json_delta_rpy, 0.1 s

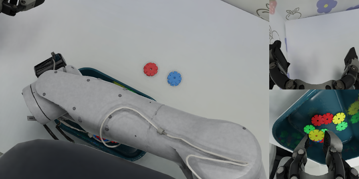R 277 147 69, 7 -7 -100, 77 -63 9, 30. L 460 349 243, 79 -20 -58, -26 -96 -3, 121. Camera 193 -10 1037, 17 7 -98, 37 -93 0

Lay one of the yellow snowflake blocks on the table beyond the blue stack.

{"right": {"position": {"x": -0.2, "y": -1.0, "z": 10.3}, "grip": 0.20}}
